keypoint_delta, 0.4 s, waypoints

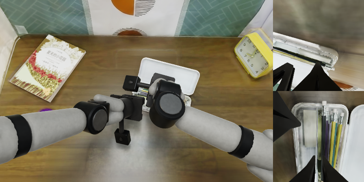R 79 612 246, -6 98 18, 24 -16 96, 10. L 17 622 228, 40 81 44, -91 31 26, 0. Camera 664, 2 92 40, 100 -3 0

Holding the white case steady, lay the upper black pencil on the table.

R502502502502500504499502495 L500499500499501499499501500
